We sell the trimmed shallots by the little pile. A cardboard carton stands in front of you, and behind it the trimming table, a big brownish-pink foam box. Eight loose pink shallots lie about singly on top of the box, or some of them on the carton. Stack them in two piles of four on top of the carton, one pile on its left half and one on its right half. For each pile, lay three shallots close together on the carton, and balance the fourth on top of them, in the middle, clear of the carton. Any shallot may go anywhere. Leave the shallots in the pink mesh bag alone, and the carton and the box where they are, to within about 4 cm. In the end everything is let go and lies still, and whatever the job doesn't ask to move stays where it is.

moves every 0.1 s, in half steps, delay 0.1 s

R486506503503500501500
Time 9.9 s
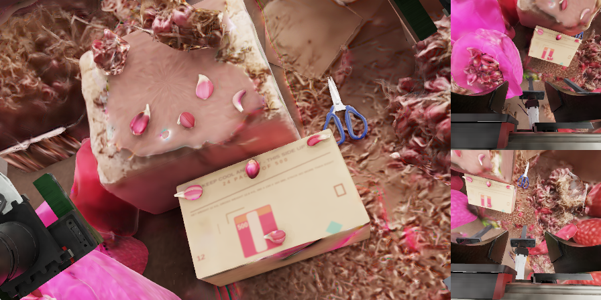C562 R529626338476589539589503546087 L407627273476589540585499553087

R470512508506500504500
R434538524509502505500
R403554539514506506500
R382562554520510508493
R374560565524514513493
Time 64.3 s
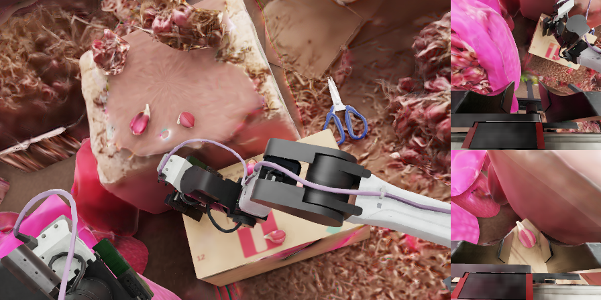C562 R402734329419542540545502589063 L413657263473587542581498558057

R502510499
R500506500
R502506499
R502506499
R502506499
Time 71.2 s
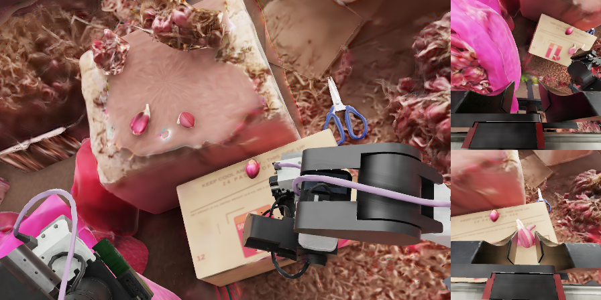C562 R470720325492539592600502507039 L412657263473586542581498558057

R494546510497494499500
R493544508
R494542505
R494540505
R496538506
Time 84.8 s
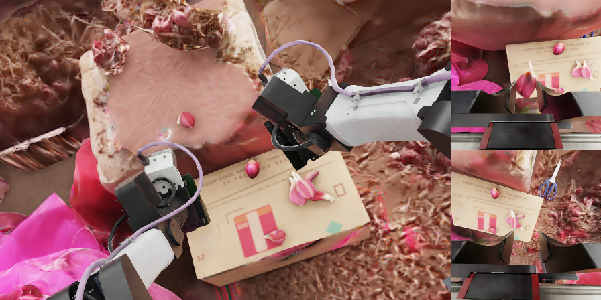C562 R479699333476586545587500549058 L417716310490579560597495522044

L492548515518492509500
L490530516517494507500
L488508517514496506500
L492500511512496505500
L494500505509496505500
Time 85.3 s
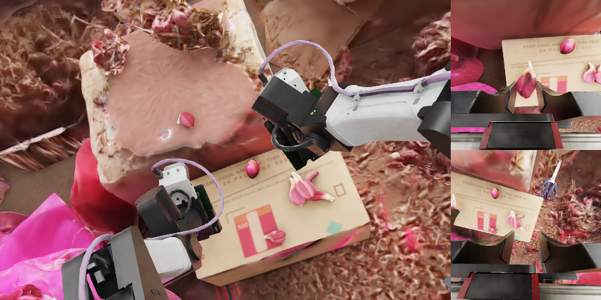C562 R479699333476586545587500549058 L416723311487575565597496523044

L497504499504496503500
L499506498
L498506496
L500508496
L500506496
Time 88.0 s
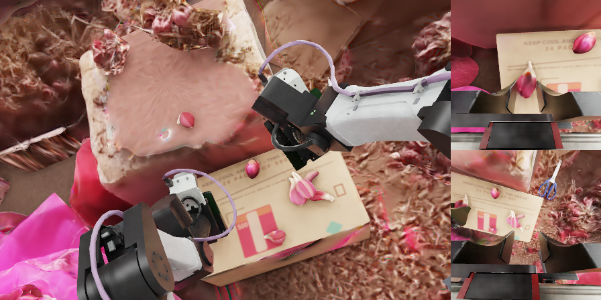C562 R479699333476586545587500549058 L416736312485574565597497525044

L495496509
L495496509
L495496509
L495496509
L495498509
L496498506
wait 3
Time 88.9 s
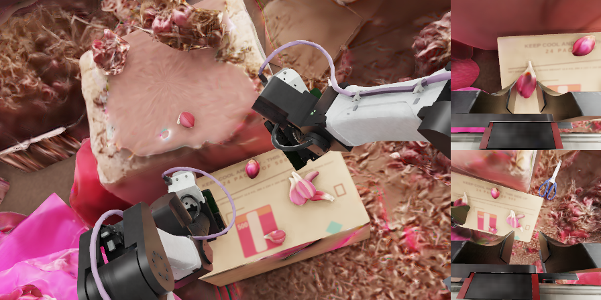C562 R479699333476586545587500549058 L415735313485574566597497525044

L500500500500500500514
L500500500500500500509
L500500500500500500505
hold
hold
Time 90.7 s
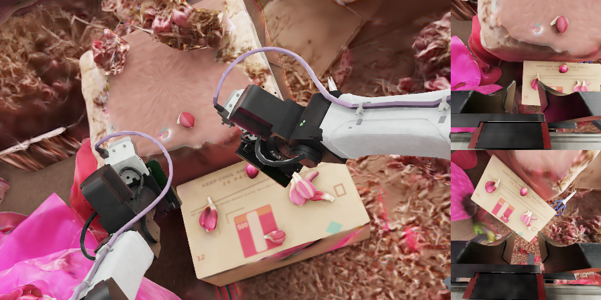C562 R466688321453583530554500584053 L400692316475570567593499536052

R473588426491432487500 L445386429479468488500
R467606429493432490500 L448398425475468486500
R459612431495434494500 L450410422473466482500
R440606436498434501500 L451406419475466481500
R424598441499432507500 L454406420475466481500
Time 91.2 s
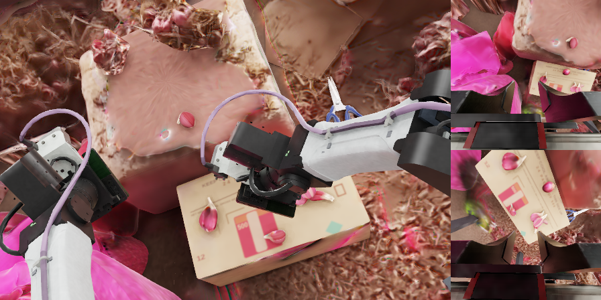C562 R461705309453588511521499598053 L384669309467575557586499552056

R430588448500438509500 L463422425477468480500
R434578452500444509500 L473444431476472478500
R456562459499454507500 L498492432472478476500
R475554463496464504500 L512522434472482474500
R487538473495474503500 L522532445476486478500
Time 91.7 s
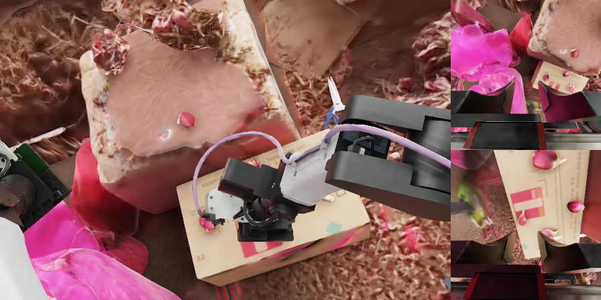C562 R454719301452588498493499600053 L376654302465581547578498562056

R492528479496482500500 L517524458483488484500
R495524480495484498500 L512510470489490492500
R496524482495486498500 L506502477493490495500
R496524482495488498500 L505500478493492495500
R496524482493488499500 L505500479493492495500
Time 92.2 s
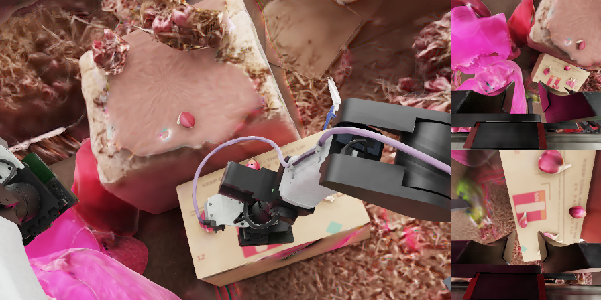C562 R454720301451587496489499599053 L377657298468585542577497564056

R497518484495490498500 L503500483496492496500
R493506490496494502500 L501500488497494499500
R492498497 L501500493
R494496501
hold
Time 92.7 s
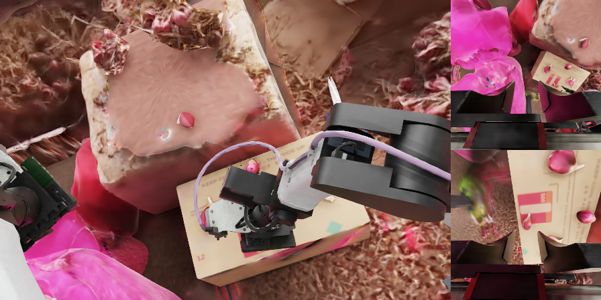C562 R454723298452587491485502599053 L378658296468586539575498567056

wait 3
R488502504501502502500
R476502505502502504500
R475514503
R484526499
R507540492500502496500
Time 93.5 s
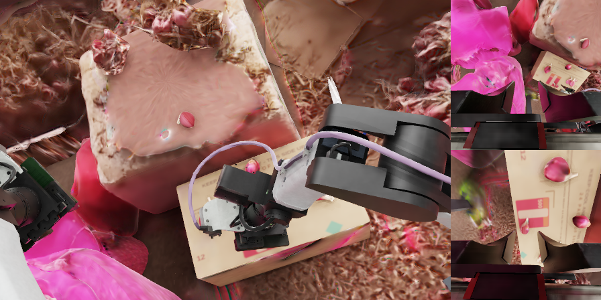C562 R450724299450586492484500599053 L378658296468586539575498567056

R522548491499502494500
R520542495
R518540496 L501496502
R516536497 L501496502
R516534497 L501496502
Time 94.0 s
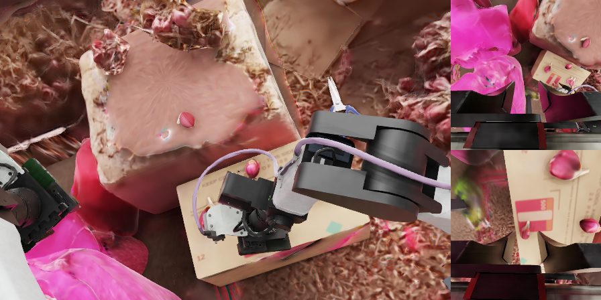C562 R450730299450586491484501599053 L378658296469587538575498567056

R514530497 L499494503
R513526498 L499492503
R516522497 L499492503
R518520496 L499494503
R516516497 L499496503
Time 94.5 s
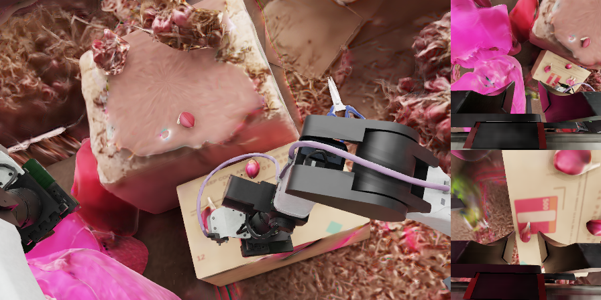C562 R450733299450586491484501599053 L378658296468587538575498567056

R520516495 L497498504
R524518495499502494500
R524518495498502492500
R526518494498504492500
R526516494498504492500
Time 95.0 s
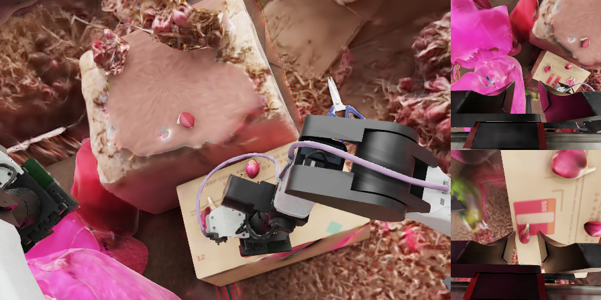C562 R450734299450586491484500599053 L378657296468586539575498567056

R522514496499502494500
R514510497
R506504499
hold
hold
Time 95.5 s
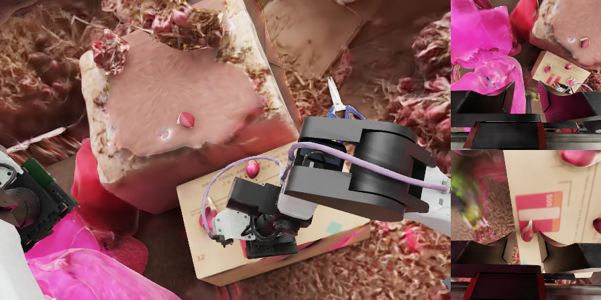C562 R453735298452587491484502599053 L378657296468586539575498567056

hold
hold
R500500500500502500494
R498498501500502500494
R498498501500500500488
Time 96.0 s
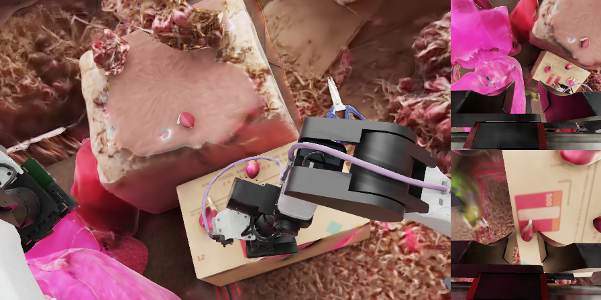C562 R453735298452587492485501599048 L378657296468586539575498567056

R498498501500500500488
R500498500500500500488
R498498501500500500488
R500498500500500500488
R498498501500500500488
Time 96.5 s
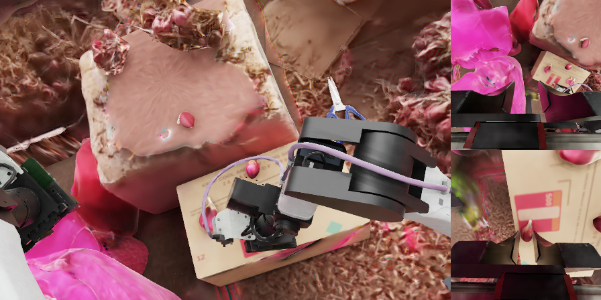C562 R453735298452587492485501599027 L378657296468586539575498567056

R500498500500500500488
R498498501500500500494
R500498500500500500494
R493460504500500504494
R487424506503500510504
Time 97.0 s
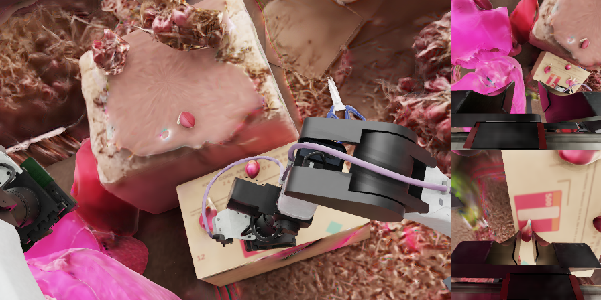C562 R453735298452587492485501599026 L378657296468586539575498567056

R463370520504508512500
R438324533503516516500
R417356548502532508500
R411410555497544499500
R420478555495552489500
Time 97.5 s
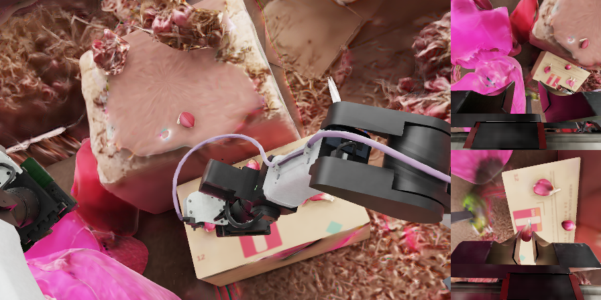C562 R437711304442581499495498600026 L378657296468586539575498567056

R433532553491558482500
R451564546490554480500
R459562543492548484500
R483552529496538487500
R498546519496528487500
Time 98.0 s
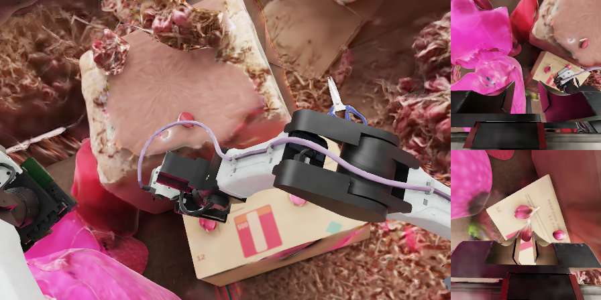C562 R423719312448585512524501597026 L378657296468586539575498567056

R512532510496518488500
R510518506498512492500
R505506506500508496500
R501500506
R501500506
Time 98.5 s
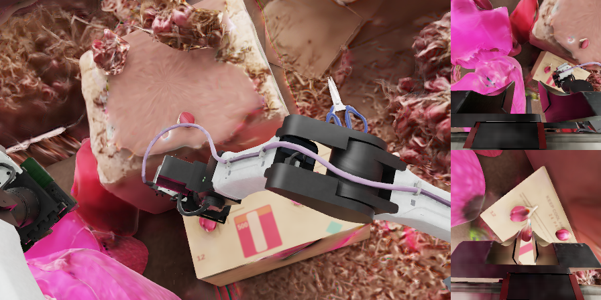C562 R424723313452587514531502595026 L378657296468586539575498567056

R501500506
R500500504
hold
R501504502
R503506501
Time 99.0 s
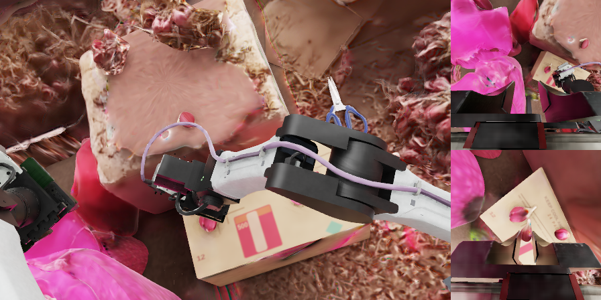C562 R424722314453587515532501595026 L378657296468586539575498567056

R503504501
hold
hold
hold
R487494504502496504500
R476488510502494508500
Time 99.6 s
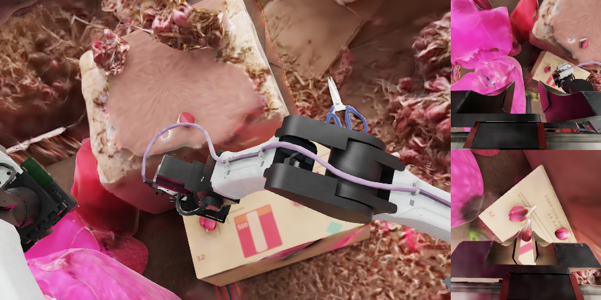C562 R424723314454587515533501595026 L378657296468586539575498567056

R476498510503490505500
R485510505502488504500
R503536496499488498500
R521554492497490495500
R516552492498492496500
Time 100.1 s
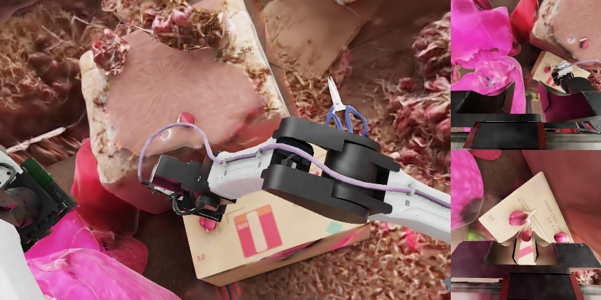C562 R423725314454587515531500595026 L378657296468586539575498567056

R511546495497492499500
R495530498500492504500
R485520501502492508500
R475508503502492513500
R467502505503492514500
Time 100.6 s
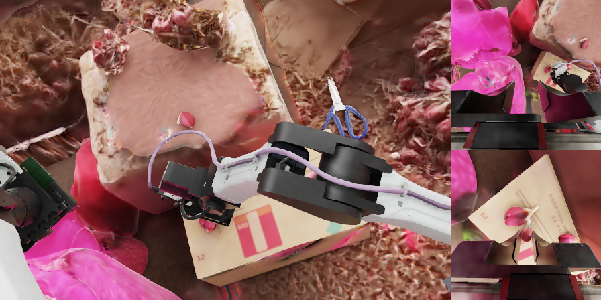C562 R424732314456589514530500595026 L378657296468586539575498567056

R480510501500492509500
R496520496500492504500
R499516494499492503500
R496510496500494504500
R496506497500494504500
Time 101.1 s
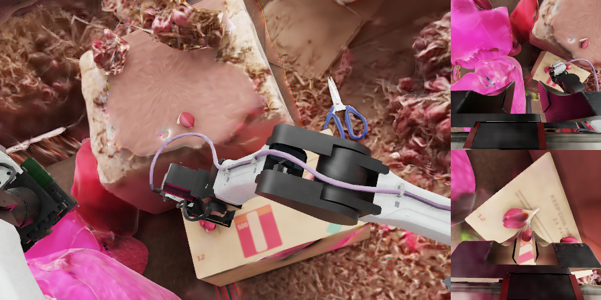C562 R424734314456589514530500595026 L378657296468586539575498567056

R496506497500494504500
R496506497500494504500
R496506497500494504500
R498508496500494504500
R500506496499494503500
R500504496
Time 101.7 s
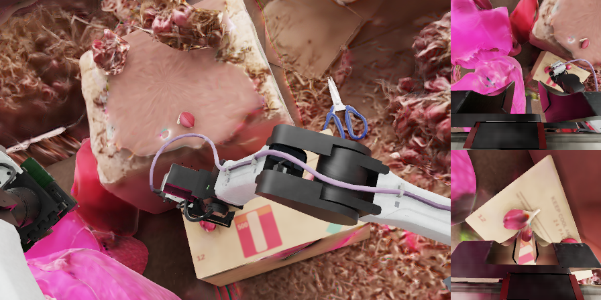C562 R424734313454588514528500596026 L378657296468586539575498567056

hold
hold
hold
hold
hold
R503500501499502498514
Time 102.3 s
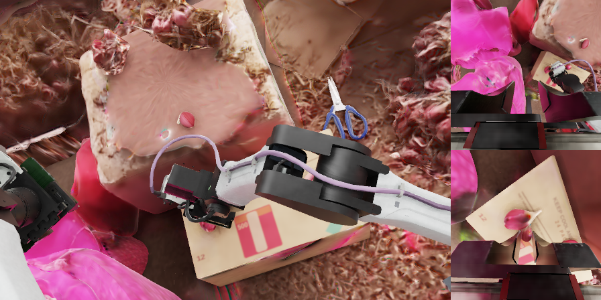C562 R423734313453587513527500596026 L378657296468586539575498567056

R501500502500502500509
R503500501500502500506
hold
hold
hold
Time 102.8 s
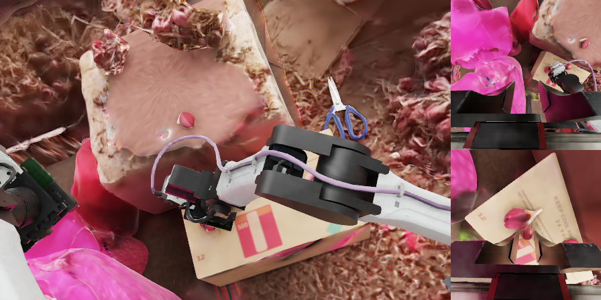C562 R424735313454588513527500596035 L378657296468586539575498567056

R496498502
R487454506501500506500
R478410509504500512500
R470364511504500513500
R462320514504502518500
R507324510504506513500 L517492507504504503500
R553348503502510508500 L533482517508506507500
R609384500501516502505 L564498540512512510500
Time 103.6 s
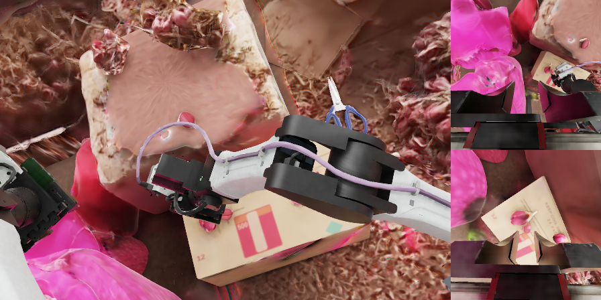C562 R424715313448584514527500596035 L378657297468586540575498566056

R638414503498522501505 L596510560515518513500
R643424510499526503507 L616518577520520513500
R630416516504528509500 L614518587525518514500
R616406519508528516507 L609534591524516513500
R613406518508528516505 L606548593521514512500
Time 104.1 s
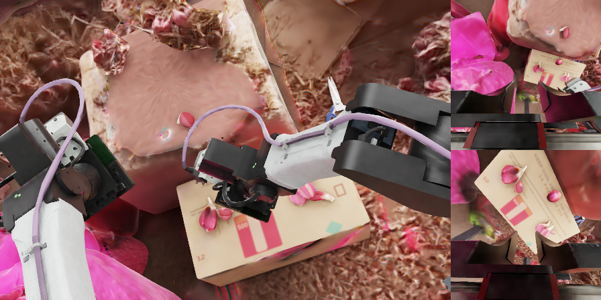C562 R457706311456588517539502592045 L402668311474584548586498551056

R614412519510528515506 L606544593523514511500
R618420518508526512500 L605540595525514510500
R621428514506526508506 L604550594524514508500
R625434510504526504500 L603562592522512509500
R631444504503524501506 L592584582521512507505
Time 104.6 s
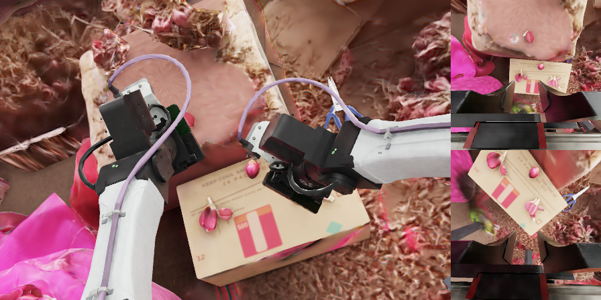C562 R480693313452584527552502585053 L427678329479577561594498535056

R638452499501522497500 L581598574521512507505
R626462494499520494500 L554614556521508505500
R613470489498514492500 L536620545522506505500
R588488484494508487500 L516622532521504503500
R573504482492504484500 L504620527521504503500
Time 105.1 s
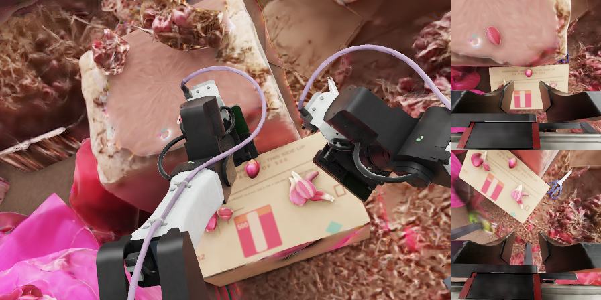C562 R501685315456582536565501576057 L440704338484573566597498525060

R548508481491498487500 L501600524521504503500
R533506481493496490500 L501584520521506503500
R520496486497496495500 L502552517519506502500
R514494488 L501532515517506503500
R513494489 L504510512513506503500
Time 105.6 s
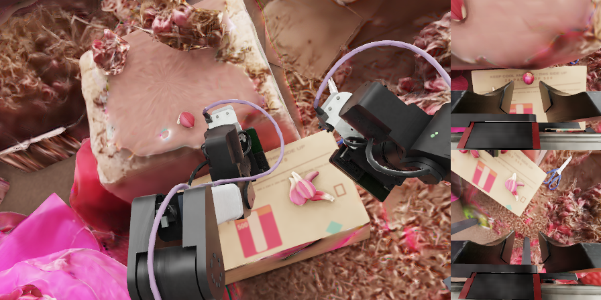C562 R505687313460586533565501576057 L440723340484569570597498525060

R511492490 L504502504510504502500
R510494493 L505502497504504500500
R506496495 L504506494
R504500496 L504508489
L504508489
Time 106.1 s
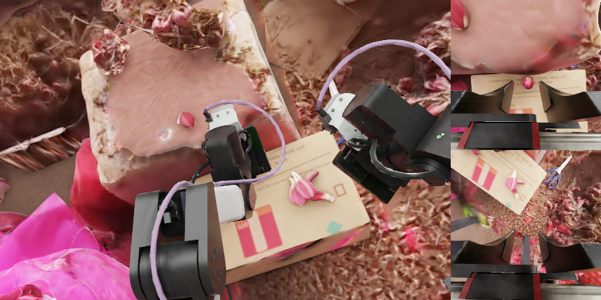C562 R507686312461586533564500577057 L439722342483566573597498524060

L504508489
L504506494
L504502498
hold
hold
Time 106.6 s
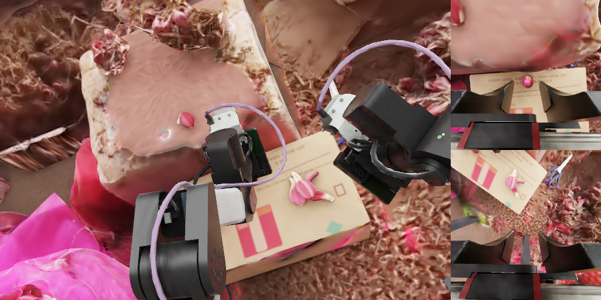C562 R507686312461586533564500577057 L440723341485566573597498522060

hold
L499498512503498501500
L498492523507494501500
L499498525506490499500
L498496528506486499500
L499496530507484501500
L499498525507482501500
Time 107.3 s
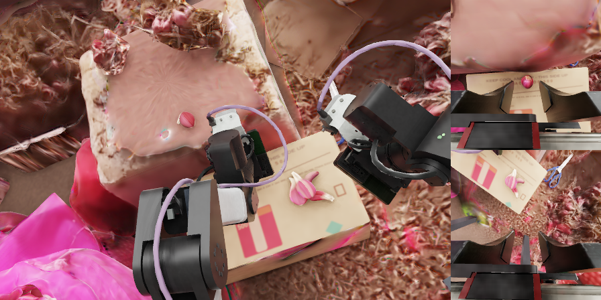C562 R507686312461586533564500577057 L441726341484567573597497524060

L497508521507484501500
L494514519507486501500
L492514520507488501500
L493510521507490501500
L493504526509490500500
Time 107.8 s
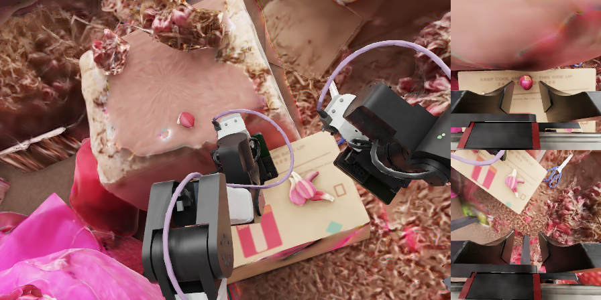C562 R507686312461586533564500577057 L441732340482568571596498527060

L493502526510490502500
L494500523510492502500
L493500521509492500500
L495502513505492502500
L496506504503492501500
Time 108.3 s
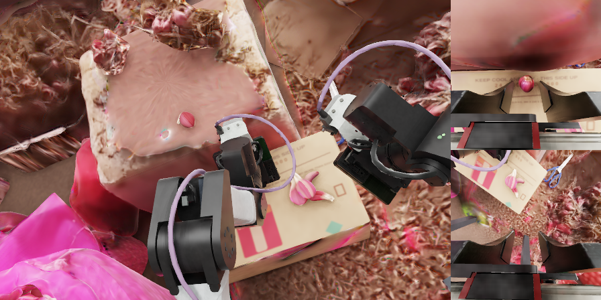C562 R507686312461586533564500577057 L441736341482567572596497527060

L494500505503492501500
L494500505503492501500
L496500504503492501500
L496500504503492501500
L495500503503492501500
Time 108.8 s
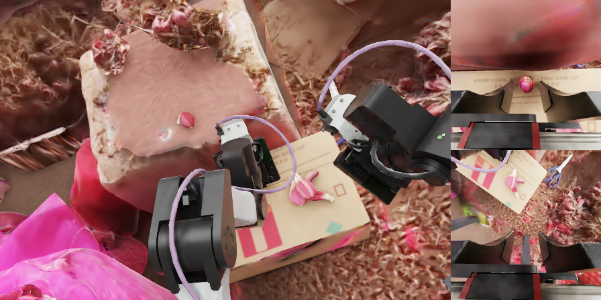C562 R507686312461586533564500577057 L441736341482567572596497527060

L495500503500492500500
L495500503500492500500
L496500502500494500500
L497500504
hold
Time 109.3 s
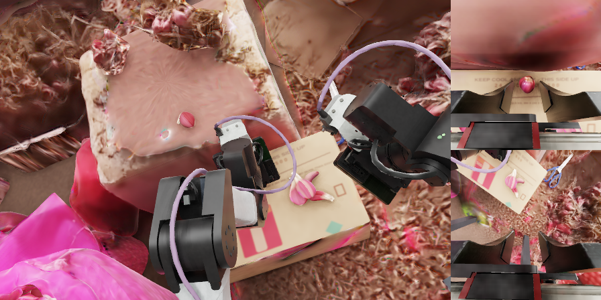C562 R507686312461586533564500577057 L440736341480566572595497530060

hold
hold
hold
hold
hold
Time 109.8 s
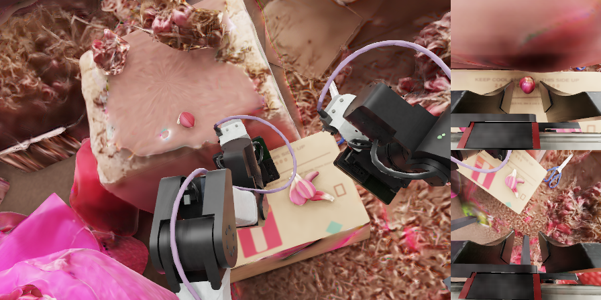C562 R507686312461586533564500577057 L440736341479566572595497531060

hold
hold
hold
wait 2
L501500497498500501494
L501500497498500501494
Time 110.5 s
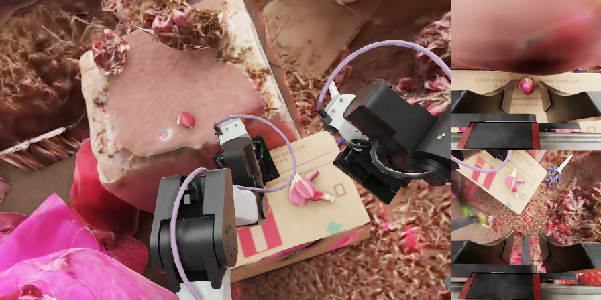C562 R507686312461586533564500577057 L440736342479566572595497531059

L501500497498500501488
L498500496498500501488
L496500497498500501488
L494500496498500501488
L496500496498500501488
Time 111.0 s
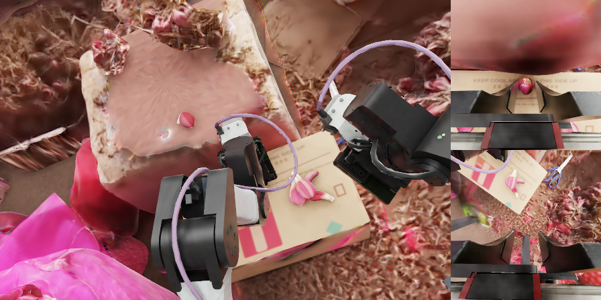C562 R507686312461586533564500577057 L441736342479566572595497531039

L498500496498500501488
L498500496498502501488
L498500496498502501494
L498500496498502501494
L500460504505502502494
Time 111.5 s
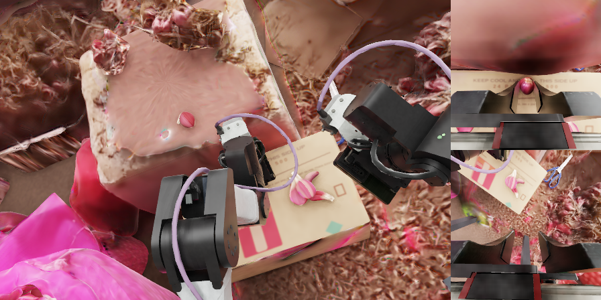C562 R507686312461586533564500577057 L441736342479566572595497531034

L499420512510500502504
L495378494512498501500
L490338485516494501500
L469340451516482501500
L448366417513472500500
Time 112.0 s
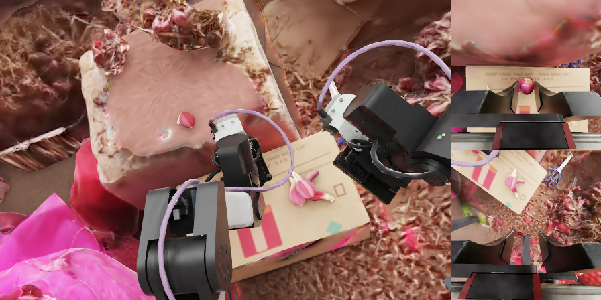C562 R507686312461586533564500577057 L440719337478565573595497531034

L430446381506462499500
L423508366503456496500
L435550382501460497500
L448552412506464499500
L461524466518474500500
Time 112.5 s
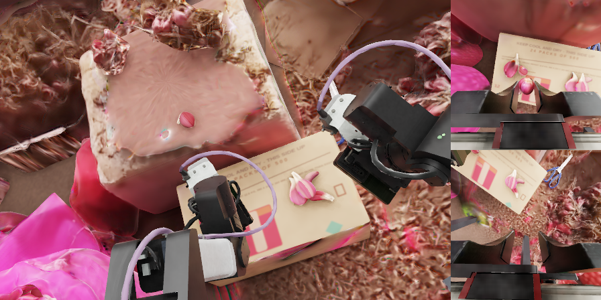C562 R507686312461586533564500577057 L429722307463572559586502551034

L469512491522480500500
L478492511523486502500
L485480523523490502500
L490478525521492501500
L492482520518494500500
